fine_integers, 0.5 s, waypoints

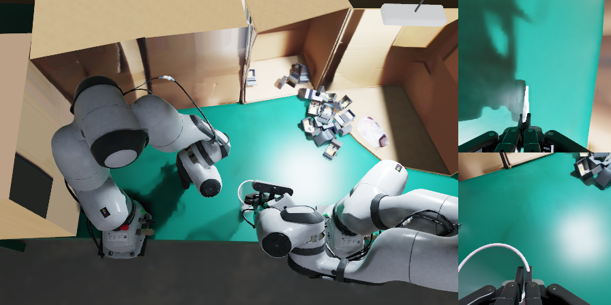R 50 -93 177, 62 1 -79, -13 -99 -11, 7. L 257 146 21, 64 20 -74, 71 22 67, 3. Camera -300 29 1284, 42 -1 -91, 2 -100 1
4957,-9320,17686,-29007,2383,-10039,653,25682,14578,2054,15348,20857,7997,274

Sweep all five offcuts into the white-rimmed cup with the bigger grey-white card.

4939,-8320,17086,-29064,2157,-9917,2,25678,14778,2054,15327,20782,8047,0
